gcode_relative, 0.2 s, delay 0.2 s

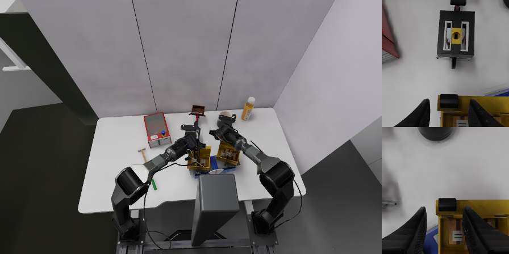R 385 -159 189, 42 -15 -89, -34 -94 0, 36. L 346 13 190, 46 -6 -89, -14 -99 0, 37. Camera -127 34 1072, 55 -3 -84, -5 -100 0

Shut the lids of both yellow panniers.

T1 G91 G1 X-0.3 Y0.0 Z0.5 A0.0 B0.0 C0.0 S34.9
T2 G91 G1 X0.0 Y0.6 Z2.7 A0.4 B0.2 C0.1 S35.7
